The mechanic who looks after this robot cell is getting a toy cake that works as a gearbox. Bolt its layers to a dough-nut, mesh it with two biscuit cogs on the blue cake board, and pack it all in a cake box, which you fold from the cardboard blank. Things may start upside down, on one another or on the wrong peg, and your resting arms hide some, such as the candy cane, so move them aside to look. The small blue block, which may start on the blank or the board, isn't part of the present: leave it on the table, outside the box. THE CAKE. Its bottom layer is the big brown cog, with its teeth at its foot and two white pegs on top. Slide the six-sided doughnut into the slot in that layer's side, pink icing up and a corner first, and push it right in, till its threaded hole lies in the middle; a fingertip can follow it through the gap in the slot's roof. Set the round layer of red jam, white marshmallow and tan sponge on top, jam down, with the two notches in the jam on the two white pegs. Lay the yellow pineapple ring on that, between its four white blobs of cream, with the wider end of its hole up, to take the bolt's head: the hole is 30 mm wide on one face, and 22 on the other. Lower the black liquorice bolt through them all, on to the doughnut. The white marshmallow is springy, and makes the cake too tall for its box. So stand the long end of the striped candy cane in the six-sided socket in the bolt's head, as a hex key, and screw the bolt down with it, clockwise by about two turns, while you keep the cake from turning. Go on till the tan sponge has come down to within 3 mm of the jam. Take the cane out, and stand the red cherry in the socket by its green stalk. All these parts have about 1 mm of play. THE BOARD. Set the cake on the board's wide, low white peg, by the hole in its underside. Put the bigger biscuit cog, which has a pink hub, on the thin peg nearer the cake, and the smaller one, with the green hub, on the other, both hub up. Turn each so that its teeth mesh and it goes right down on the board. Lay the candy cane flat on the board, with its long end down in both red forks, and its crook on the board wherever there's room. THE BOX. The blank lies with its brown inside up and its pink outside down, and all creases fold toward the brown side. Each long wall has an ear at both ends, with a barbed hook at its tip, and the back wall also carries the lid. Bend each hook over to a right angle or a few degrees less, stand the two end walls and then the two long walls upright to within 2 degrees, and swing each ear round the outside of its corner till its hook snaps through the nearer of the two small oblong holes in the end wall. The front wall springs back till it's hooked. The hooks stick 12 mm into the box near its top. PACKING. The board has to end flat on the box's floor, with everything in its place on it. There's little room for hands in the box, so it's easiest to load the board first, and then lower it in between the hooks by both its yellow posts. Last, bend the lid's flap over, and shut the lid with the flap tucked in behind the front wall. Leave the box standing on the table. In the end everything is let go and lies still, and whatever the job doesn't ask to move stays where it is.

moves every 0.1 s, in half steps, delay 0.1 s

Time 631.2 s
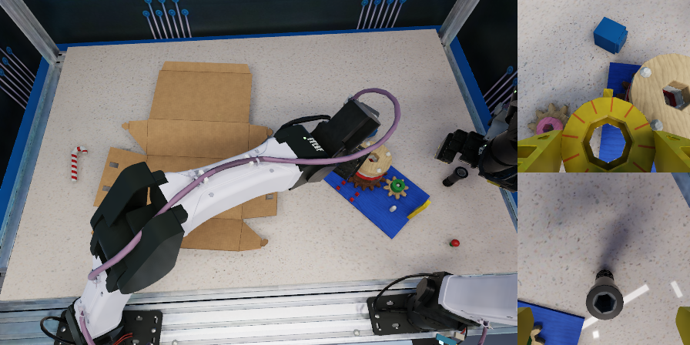C565 R606656324512597522587500450092 L545649334544572554578500437055

L576476500518472491500
L528486509512474497500
L507486516512478497500
L489490521510480499500
L489490521512482497500
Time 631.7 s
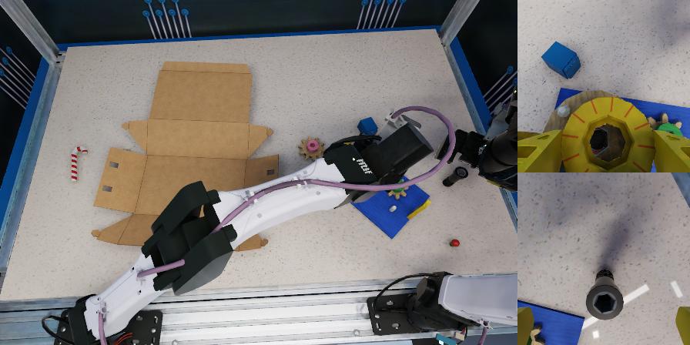C565 R606656324512597522587500450092 L561651330544568559580499440055

L491488518510484497500
L491488518510484497500
L491488518510484497500
L491488516510484497500
L491488516510484497500
L491488516510484497500
L493488516510486497500
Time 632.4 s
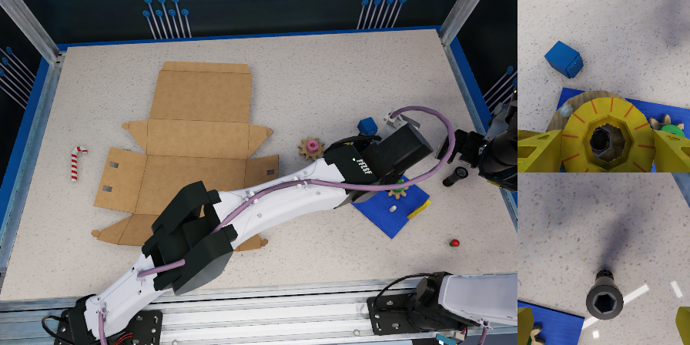C565 R606656324512597522587500450092 L560651330544568559581499441055

L491488516510486497500
L493488516510486497500
L493488516510486497500
L493486516510486497500
L493486516510486497500
L493486516510486497500
L493486516510486497500
L493486516510486497500
L495486514510488497500
L497488512508490498500
L499490510508494498500
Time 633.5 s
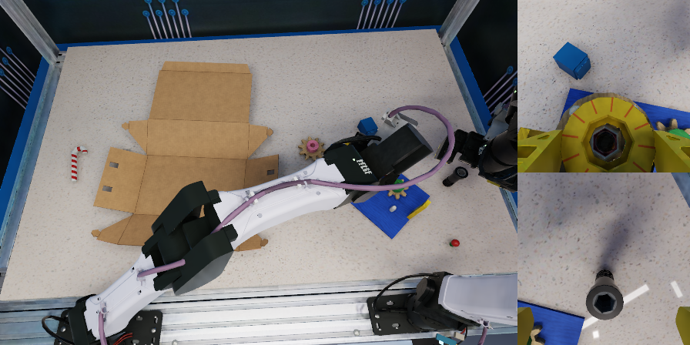C565 R606656324512597522587500450092 L559651332541567562583501445055

L500490508506496498500
L502492506506496498500
L502492506504496498500
L502492506
L502492506
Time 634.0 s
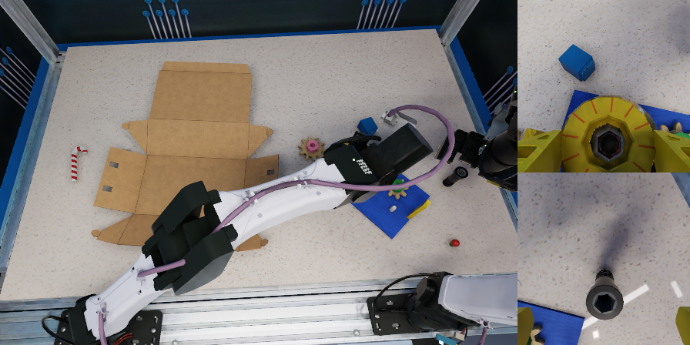C565 R606656324512597522587500450092 L559650332540566564584501446055

L502490506
L502488506504498496500
L502486506
L504488504
L506494502
L508500504
L508506504
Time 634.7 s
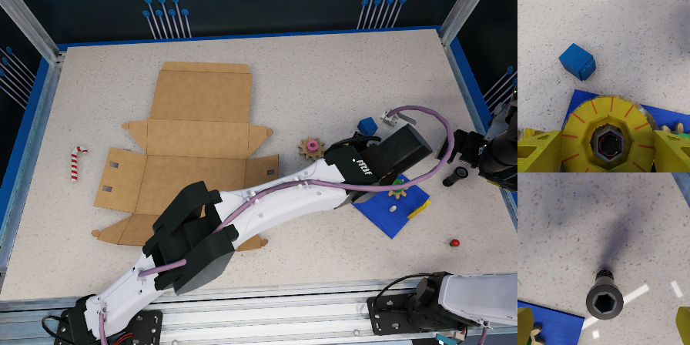C565 R606656324512597522587500450092 L559651333540566564584501446055

L508512504
L506510504
L504506504
L502502504
L502498504
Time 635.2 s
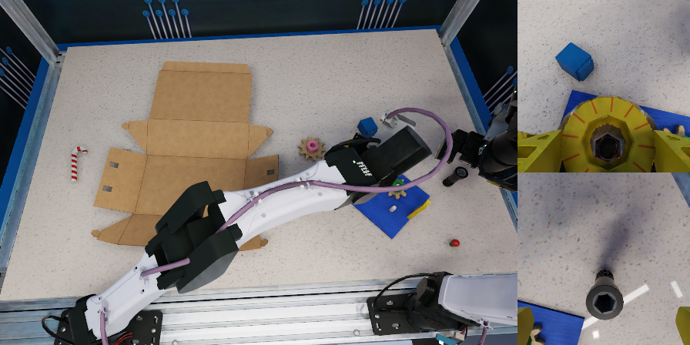C565 R606656324512597522587500450092 L559652333540566564584501447055

L502498504
hold
hold
hold
hold
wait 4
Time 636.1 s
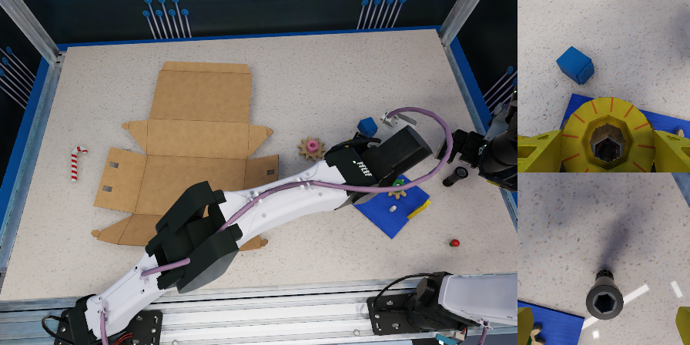C565 R606656324512597522587500450092 L560652334540564565585501447055

hold
L498504498
L498506494
L497506488
L499500490
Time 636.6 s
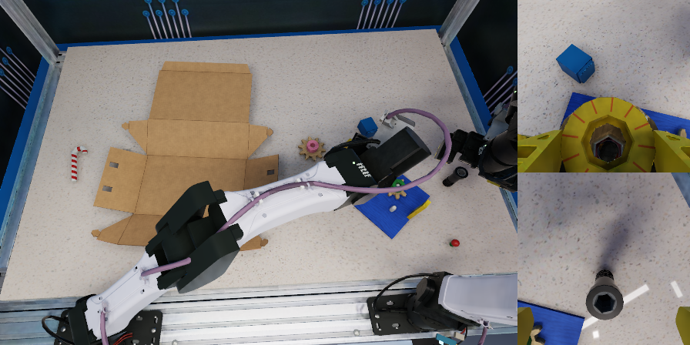C565 R606656324512597522587500450092 L559653334540564565585501447055

L499494490
L497494490
L497494488
L497494488
L497496488
L497494488
L497494488
L497496488
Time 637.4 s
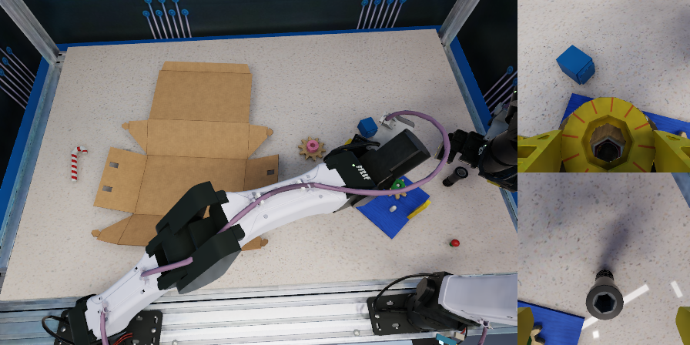C565 R606656324512597522587500450092 L560653334540563566586500448055

L497496488
L497496488
L497494488
L497496488
L497496488
L497494488
L497494488
L497496488
L497496488
L497494490
L497494488
L497496488
L497496488
L497494490
L497494488
L497496488
L493496486
L491496484
L491496484
L491492486496504504500
L491492484496504504500
L491494484496504506500
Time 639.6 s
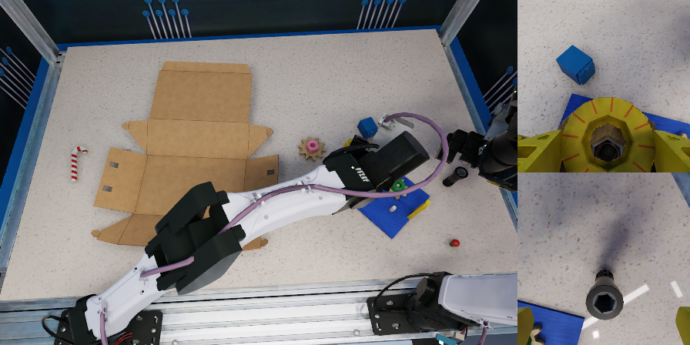C565 R606656324512597522587500450092 L560654334540562567586500449055

L491494484496504506500
L491494484496504506500
L491494486494504506500
L491494486494504506500
L491494484494506506500
L491494484494506506500
L491494484494506506500
L491494484494506506500
L491494484494506506500
L491496486494504506500
